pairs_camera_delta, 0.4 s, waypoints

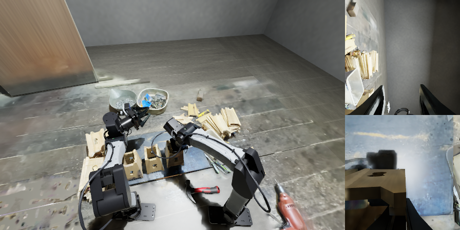R 41 166 799, -2 35 93, 97 -21 11, 12. L -128 -15 741, 78 -49 39, -2 -65 -76, 45. Camera 862, 2 -67 -75

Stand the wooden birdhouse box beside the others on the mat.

R: position x=+0 y=+10 z=+6 rotation rx=-0.4 ry=+0.0 rz=+0.1 grip=-12 | L: position x=+0 y=+0 z=+0 grip=+1
